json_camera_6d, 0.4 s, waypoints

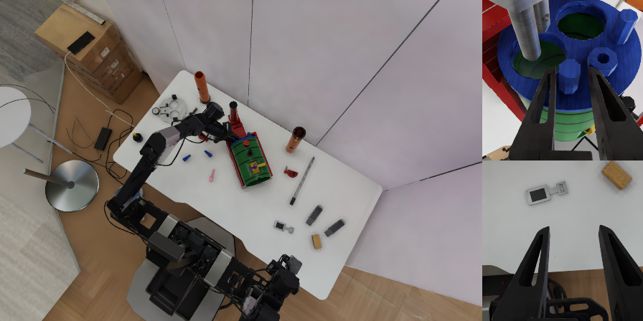R 165 356 996, 40 -34 85, 81 57 -15, 37. L -28 -96 1263, 75 32 58, 66 -41 -62, 26. Camera 1323, 0 -26 -97
{"right": {"position": [0.165, 0.356, 0.996], "rotation": [0.431, -0.747, -0.506, 0.807, 0.571, -0.155], "gripper": 0.037}, "left": {"position": [-0.028, -0.096, 1.263], "rotation": [-0.040, -0.852, 0.522, 0.663, -0.413, -0.624], "gripper": 0.026}}

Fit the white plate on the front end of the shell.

{"right": {"position": [0.165, 0.356, 0.995], "rotation": [0.431, -0.746, -0.507, 0.807, 0.570, -0.154], "gripper": 0.037}, "left": {"position": [-0.118, -0.136, 1.261], "rotation": [0.213, -0.946, 0.244, 0.600, -0.070, -0.797], "gripper": 0.027}}
